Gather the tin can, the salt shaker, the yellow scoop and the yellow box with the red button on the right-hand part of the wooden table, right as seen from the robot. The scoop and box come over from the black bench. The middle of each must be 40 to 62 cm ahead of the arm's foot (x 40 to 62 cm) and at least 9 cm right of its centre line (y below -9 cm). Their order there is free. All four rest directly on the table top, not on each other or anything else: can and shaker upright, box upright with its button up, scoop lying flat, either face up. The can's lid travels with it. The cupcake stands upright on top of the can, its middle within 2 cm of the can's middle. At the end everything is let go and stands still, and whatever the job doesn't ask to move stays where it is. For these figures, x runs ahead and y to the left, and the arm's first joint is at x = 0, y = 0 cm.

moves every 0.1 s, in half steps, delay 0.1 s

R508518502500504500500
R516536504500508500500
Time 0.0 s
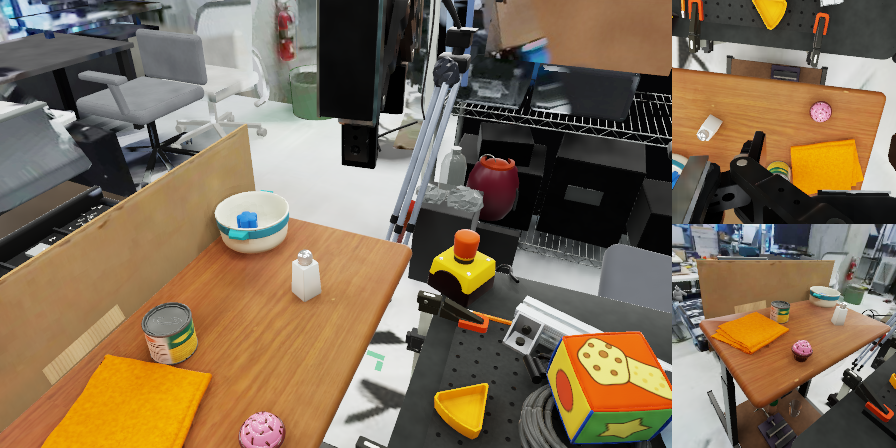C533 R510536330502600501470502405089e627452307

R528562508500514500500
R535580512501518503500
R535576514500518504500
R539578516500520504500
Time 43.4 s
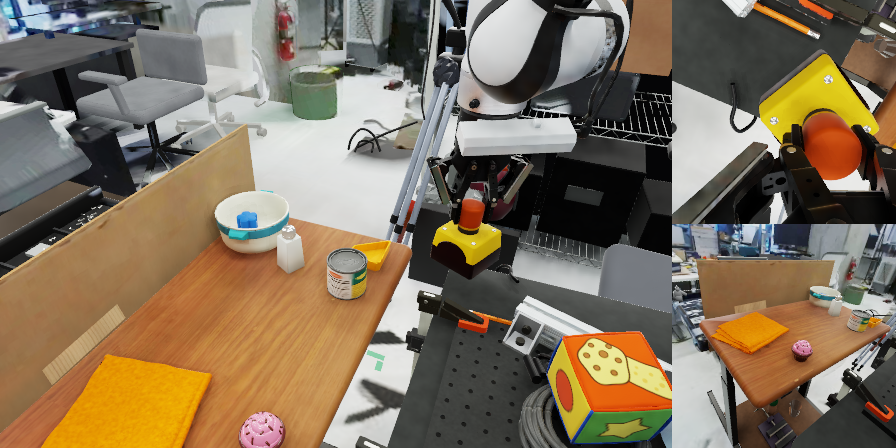C533 R554598403500600500400500498039e598450332

hold
hold
hold
hold
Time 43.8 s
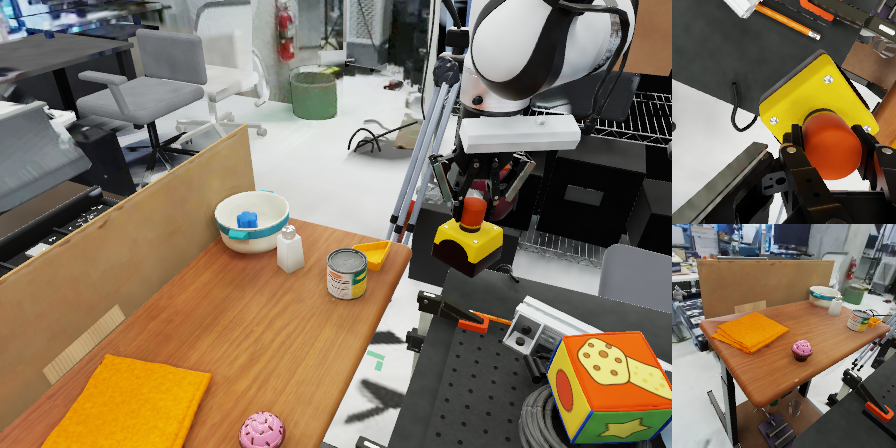C533 R555597402500600500400500497039e598450331

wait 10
R498500504
R498500504
R498498504
R478488511502496501490
R461478518502492501490
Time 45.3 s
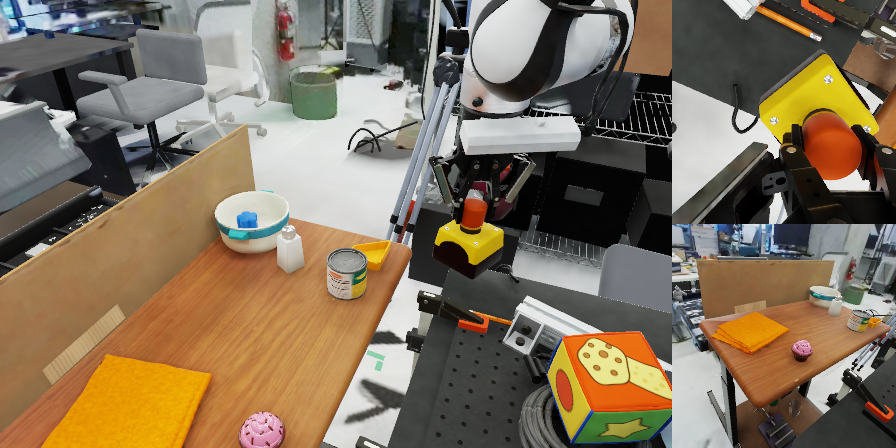C533 R555598402500600499400500497039e598450331

R436474527500488500490
R419476529498484499490
R409480531496482498490
R404486531496482498490
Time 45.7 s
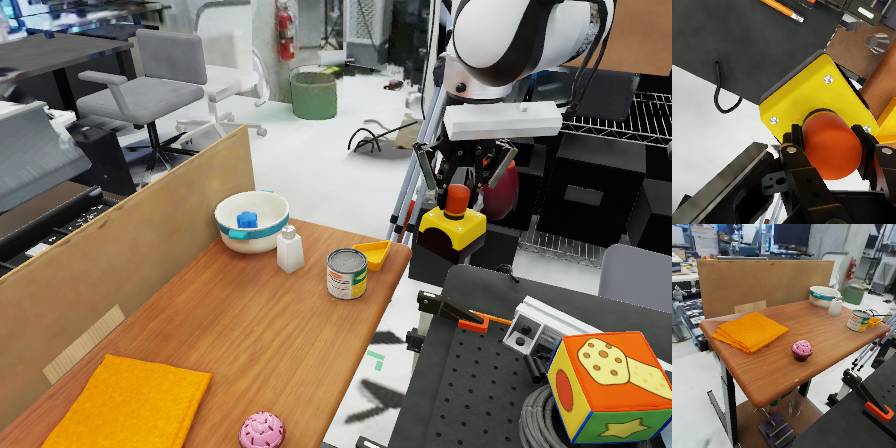C533 R547593407499600501400499491039e597450332

R404492533496480498490
R403494534496480498490
R423498525496484495490
R421500526496484495490
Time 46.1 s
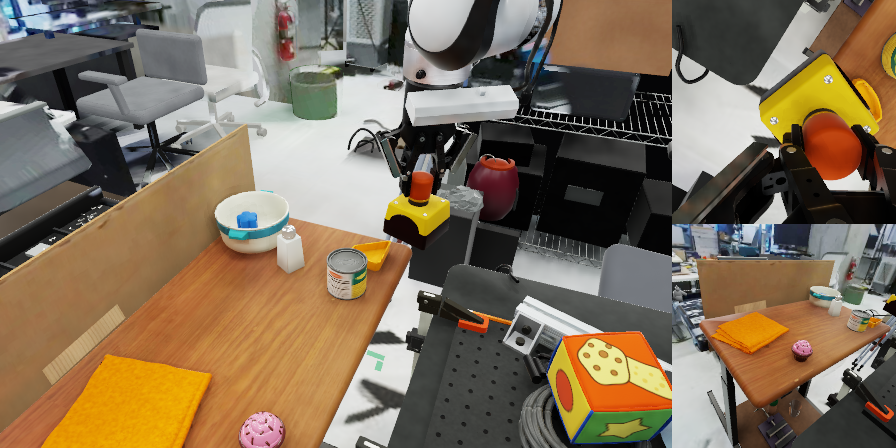C533 R534591412499600502402499482039e591452337

R420500528497484496490
R411500532497482496490
R425500526497486496490
R422504527497484496490
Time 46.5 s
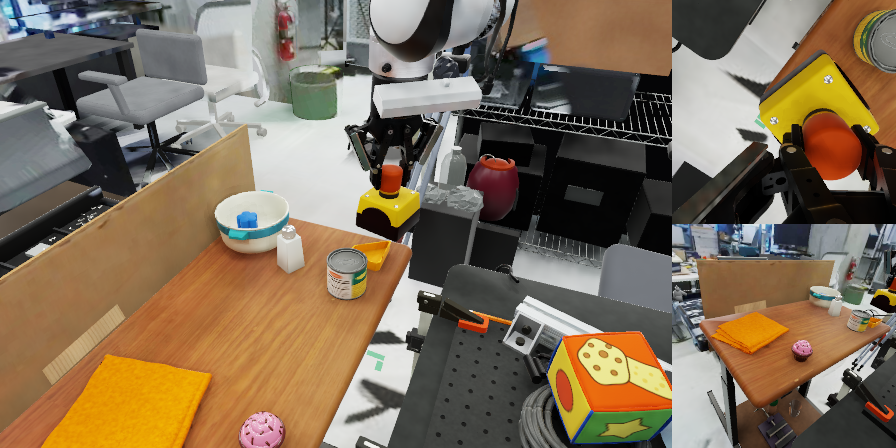C533 R523590417498600501403499475039e586455343

R421506530497482496490
R412508535497480496490
R429508528498484495490
R426514529498484495490
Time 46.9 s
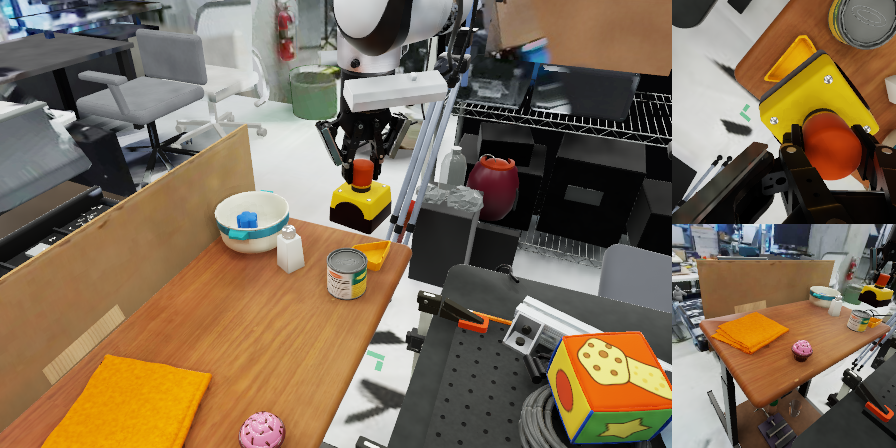C533 R512590422498600500405498467039e580458348

R423522530498484495490
R428522530501484494490
R439540525501484494490
R457554518501486494490
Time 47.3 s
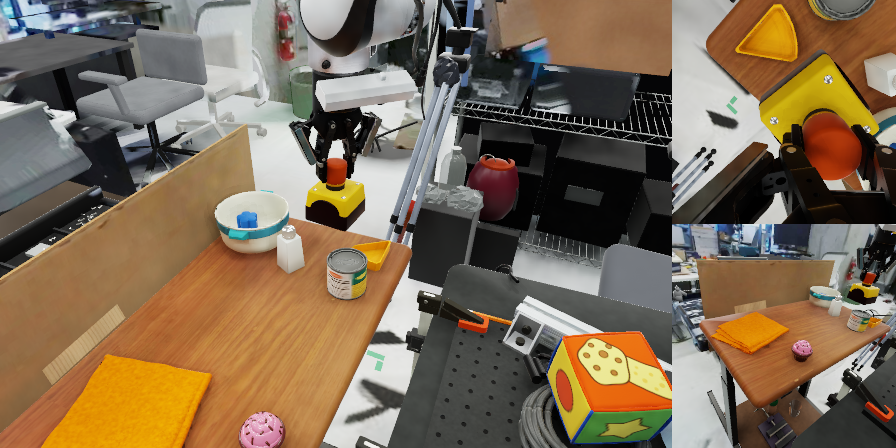C533 R501592426498600500408498461039e575463354

R472556510501490494490
R483554507500494496490
R488546505502496496490
R489536503
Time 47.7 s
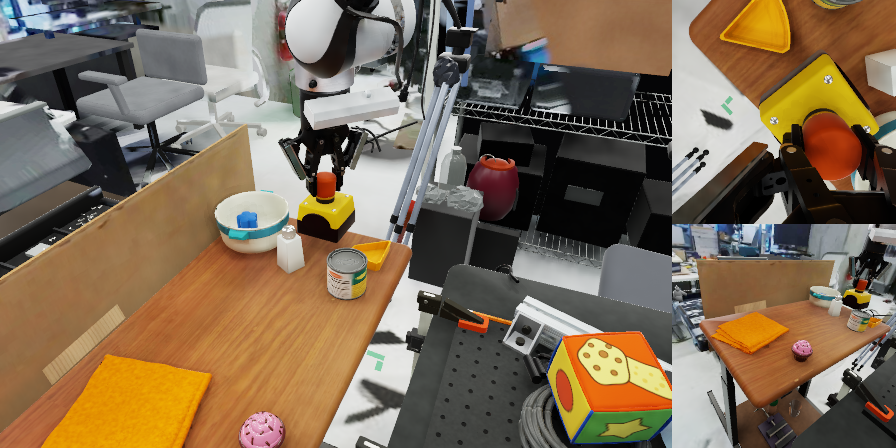C533 R498600427499600498409499458039e570468359

R491530504505496498490
R492524502505496498490
R492522502505496498490
R492520502
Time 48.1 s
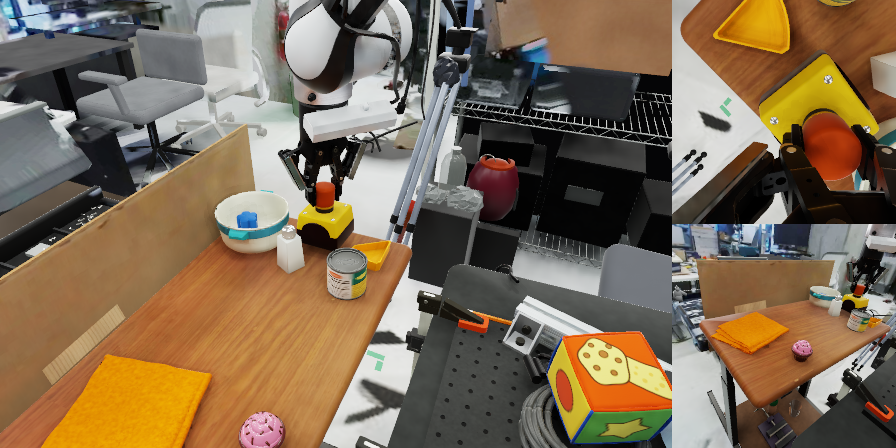C533 R498605427500600498409499457039e569471361

R495520502
R496520498
R496514498
R496510498
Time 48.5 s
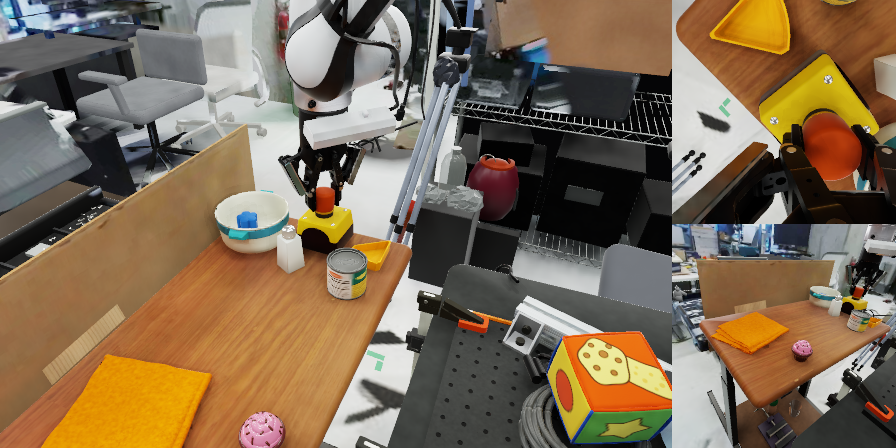C533 R498607427500600498410499457039e568472361

R496504500
R496502500
R496502500
R496502498
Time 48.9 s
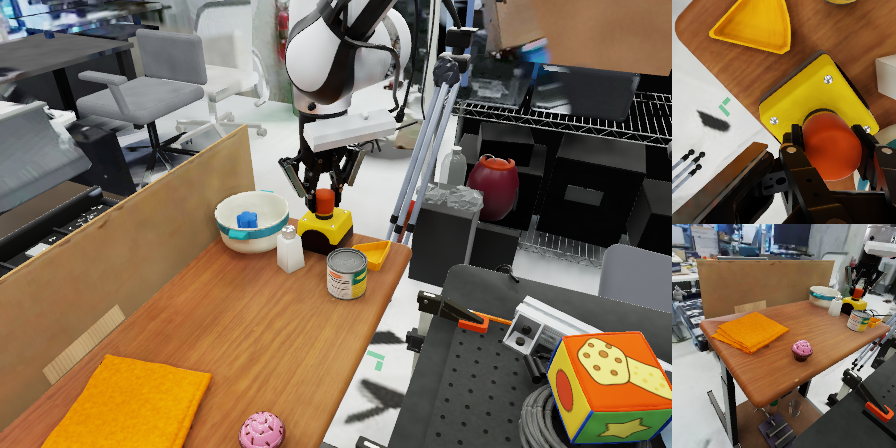C533 R497608427500600499410499456039e568472362

hold
hold
R503502499
R504502500
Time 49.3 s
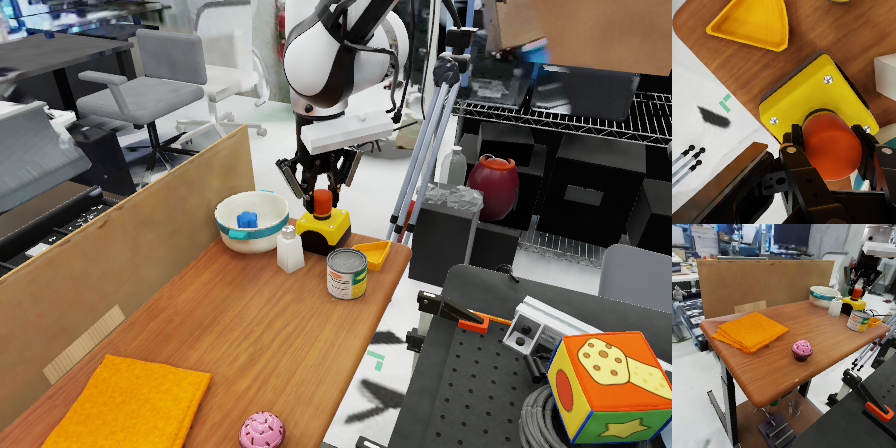C533 R497608427500600500410500456039e567472361

R504500500
hold
hold
hold
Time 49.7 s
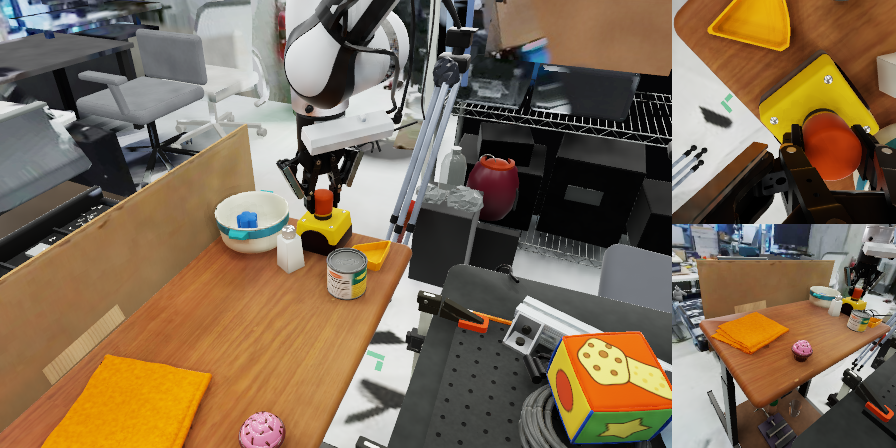C533 R497608428500600500410501456039e567472361

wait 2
R501498498499500502530
R501498498499500502530
R501498498499500502530
R502498496498500499521
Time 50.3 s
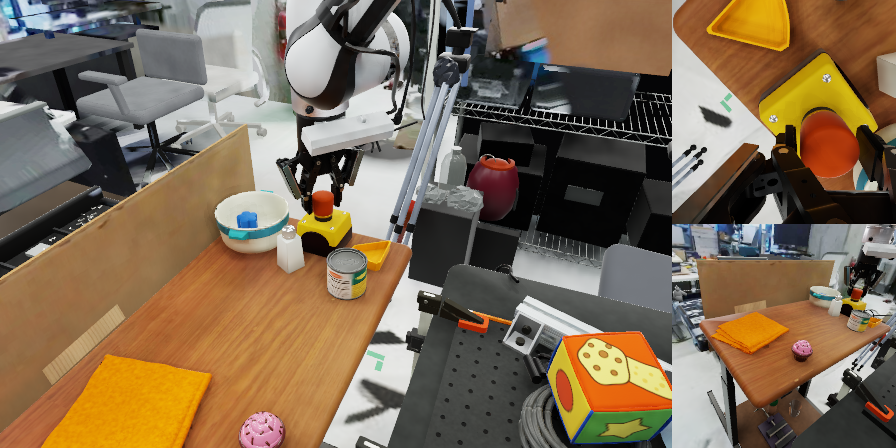C533 R497608428500600501410500456053e567472361

R502498496498500499511
R502498496
R502500496
R502500496
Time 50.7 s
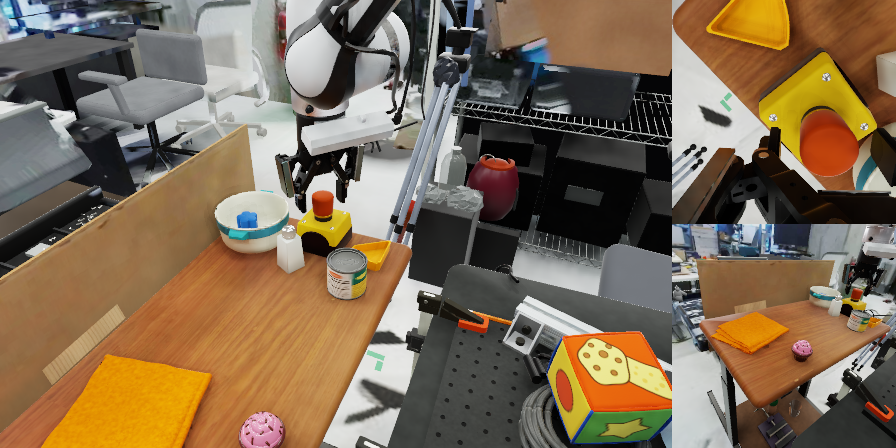C533 R497608428500600501410500456069e567472361

R503500495
R503500495
R503500495
R502500496
hold
R501478498
R500456500
R498422492
